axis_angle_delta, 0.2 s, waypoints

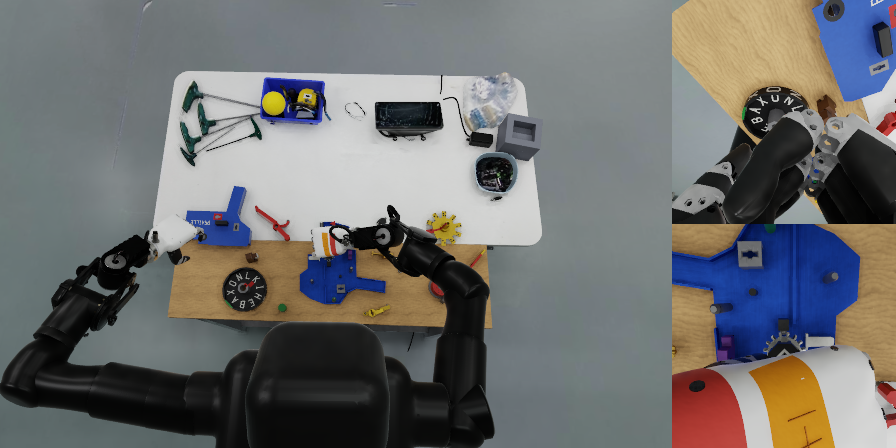R 371 3 74, -17 0 -99, -6 100 1, 27, tips -40 127 184, -43 176 202, -46 125 145, -65 132 133, -87 137 128. L 340 350 187, -17 -28 -95, 89 -45 -3, 46, tips 35 98 196, 38 178 208, 41 119 149, 61 124 139, 84 127 136. Camera 79 -25 1306, 29 1 -96, 4 -100 0

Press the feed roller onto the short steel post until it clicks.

right position: 0.0 0.1 -0.5; rotation: 0.74 0.62 -0.25 0.4; gripper: 0.0; index: 0.0 0.0 0.0; little: 0.0 0.0 0.0
left position: 0.0 1.0 0.0; rotation: 0.70 -0.64 -0.32 3.1; gripper: 5.3; thumb: 0.0 0.1 0.0; index: 0.0 -0.1 0.0; middle: 0.0 0.0 0.0
